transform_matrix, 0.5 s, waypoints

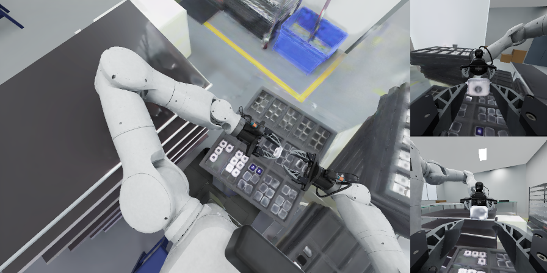R 347 -53 317, -19 97 12, 98 20 -8, 60. L 337 8 338, 18 -96 -21, -98 -20 8, 43. Camera 93 144 939, 19 16 -97, 65 -76 0
right matrix: 0.104 0.976 -0.189 0.347 -0.100 0.200 0.975 -0.053 0.989 -0.083 0.119 0.317; gripper: 0.060
left matrix: 0.123 -0.975 0.183 0.337 -0.189 -0.204 -0.961 0.008 0.974 0.083 -0.209 0.338; gripper: 0.043

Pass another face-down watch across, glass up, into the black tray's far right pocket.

right matrix: 0.105 0.977 -0.187 0.341 -0.101 0.197 0.975 -0.011 0.989 -0.084 0.119 0.324
left matrix: 0.122 -0.976 0.182 0.337 -0.187 -0.202 -0.961 0.008 0.975 0.084 -0.207 0.338; gripper: 0.000
